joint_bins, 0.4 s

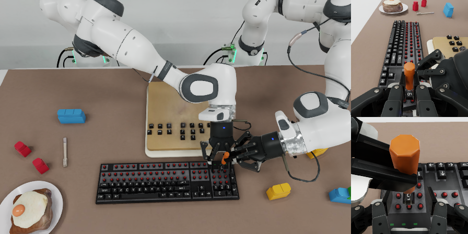R joints 18 64 48 -64 -100 121 91, 688 152 58, 75 -1 -66, -2 -100 0, 56. L joints 46 74 -81 -94 16 130 77, 686 162 138, 0 -86 -51, -100 0 0, 14. Camera 1059 -31 876, -58 4 -81, 4 100 2

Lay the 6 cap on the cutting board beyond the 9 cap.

129 128 127 129 129 128 127 164 127 128 128 129 128 128 128 0
